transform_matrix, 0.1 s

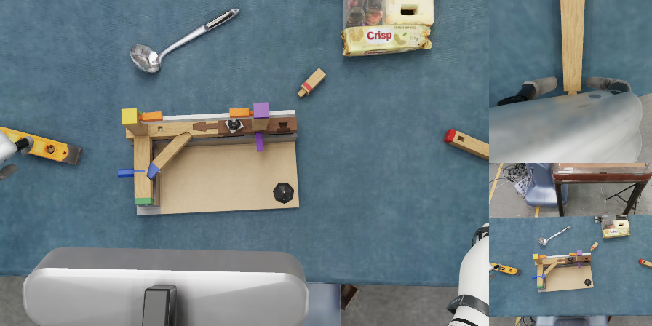R 409 -610 37, -1 0 -100, 91 -41 -1, 41, tips 3 95 122, -9 131 148, -17 78 93, -35 75 87, -51 83 81. L 373 366 213, -1 -28 -96, 75 -64 18, 24, tips -2 90 118, 19 114 149, 18 81 75, 34 84 74, 51 87 68. Camera 226 -42 1136, 15 0 -99, 0 -100 0
right matrix: 0.408 0.913 -0.007 0.409 0.913 -0.408 -0.001 -0.610 -0.003 -0.006 -1.000 0.037; gripper: 0.041; thumb: 0.003 0.095 0.122; index: -0.009 0.131 0.148; middle: -0.017 0.078 0.093; ring: -0.035 0.075 0.087; little: -0.051 0.083 0.081
left matrix: 0.666 0.746 -0.008 0.373 0.714 -0.641 -0.281 0.366 -0.214 0.181 -0.960 0.213; gripper: 0.024; thumb: -0.002 0.090 0.118; index: 0.019 0.114 0.149; middle: 0.018 0.081 0.075; ring: 0.034 0.084 0.074; little: 0.051 0.087 0.068

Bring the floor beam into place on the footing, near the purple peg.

right matrix: 0.408 0.913 -0.004 0.411 0.913 -0.408 0.002 -0.609 0.001 -0.004 -1.000 0.029; gripper: 0.048; thumb: 0.003 0.096 0.122
left gripper: 0.029; thumb: -0.002 0.091 0.117; middle: 0.018 0.080 0.075; ring: 0.034 0.084 0.073
